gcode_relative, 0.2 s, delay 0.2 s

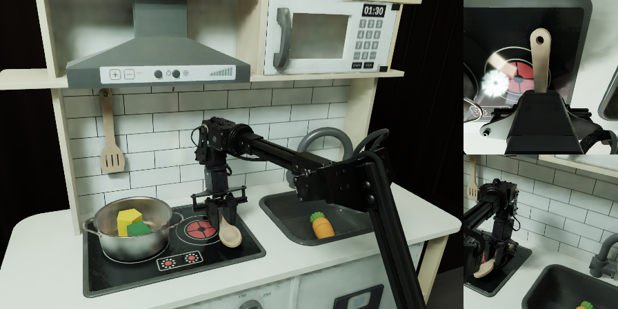R 364 81 26, -28 0 -96, -5 -100 2, 16. Camera -102 290 358, 84 -40 -38, -42 -91 4

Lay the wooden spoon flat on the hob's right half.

G91 G1 X0.0 Y0.0 Z0.0 A0.0 B0.0 C0.0 S31.9
